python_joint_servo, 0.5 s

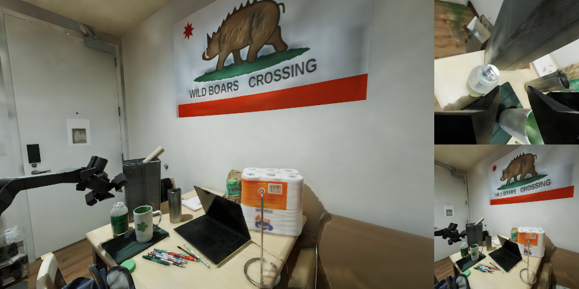R joints 31 123 116 -30 0 -40, 521 308 237, 68 41 -60, 73 -46 51, 38. Camera 233 -622 558, 74 66 -10, 67 -75 -1
arm.servo_j([0.533, 2.149, 2.026, -0.528, -0.005, -0.698])
arm.gripper.move(0.038)

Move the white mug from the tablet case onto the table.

arm.servo_j([0.488, 2.175, 2.050, -0.555, -0.006, -0.508])
arm.gripper.move(0.040)
